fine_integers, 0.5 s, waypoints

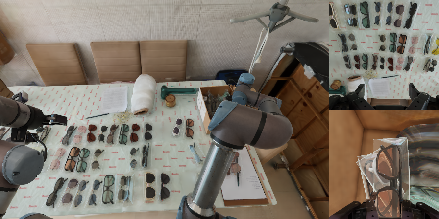R 668 -526 83, 0 0 -100, 99 13 0, 41. L 365 361 439, 48 -2 -87, -1 100 -3, 88. Camera -70 -62 989, 66 -2 -75, -4 -100 -1
66792,-52585,8264,20749,23580,13,4122,36466,36126,43930,-165,26352,-318,8756

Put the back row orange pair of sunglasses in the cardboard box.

66751,-52654,8115,20785,23574,-4,206,36467,36125,43933,-164,26351,-318,8760
